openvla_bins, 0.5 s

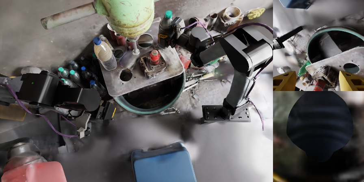R 138 -299 790, -75 -58 32, 65 -75 15, 68. L -111 68 589, 50 28 82, -80 -21 56, 50. Camera 812, -9 -29 -95

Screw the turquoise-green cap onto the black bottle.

128 128 128 128 129 129 158 128 128 128 128 128 128 138
